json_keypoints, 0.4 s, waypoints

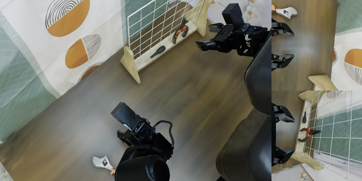R 278 -316 145, 77 -2 -64, -4 -100 -1, 76. L 294 112 103, 54 -4 -84, -6 -100 1, 56. Camera 178 213 944, 20 -25 -95, -78 -62 0
{"right": {"points": [186.1, -313.5, 221.8, 279.9, -268.0, 145.4, 276.2, -364.4, 144.2]}, "left": {"points": [229.5, 116.2, 204.0, 291.6, 74.1, 103.0, 295.8, 149.5, 102.4]}}

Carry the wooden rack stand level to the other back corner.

{"right": {"points": [194.5, -338.9, 219.5, 288.6, -303.8, 140.7, 279.4, -390.4, 139.2]}, "left": {"points": [251.5, 63.8, 209.7, 317.9, 17.3, 113.7, 326.6, 91.6, 112.8]}}
